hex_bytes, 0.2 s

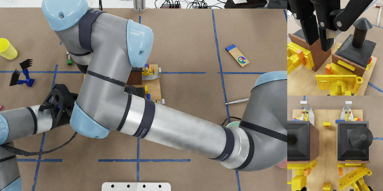R -133 552 253, 0 100 0, 6 0 -100, 24. L -167 629 193, 58 71 41, 58 0 -81, 32. Camera 796, 1 94 35, 100 -1 0

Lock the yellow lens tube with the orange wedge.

800800800800800800B917D180082E800800800FFF
